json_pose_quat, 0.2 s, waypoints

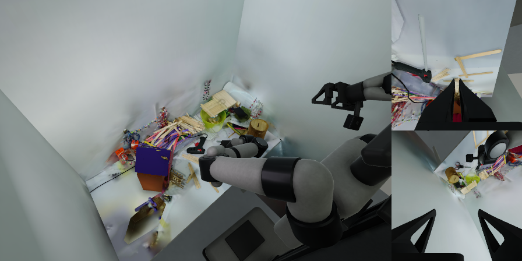R 200 -244 438, 57 2 -82, 46 82 34, 89. L 376 21 70, 17 38 -91, -95 30 -6, 8. Camera 23 432 955, 50 -37 -78, -58 -82 1
{"right": {"position": [0.200, -0.244, 0.438], "rotation": [0.279, 0.285, 0.912, 0.099], "gripper": 0.089}, "left": {"position": [0.376, 0.021, 0.070], "rotation": [0.186, -0.581, 0.786, 0.101], "gripper": 0.008}}

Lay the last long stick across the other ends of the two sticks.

{"left": {"position": [0.346, 0.015, 0.054], "rotation": [0.172, -0.634, 0.744, 0.125], "gripper": 0.004}}
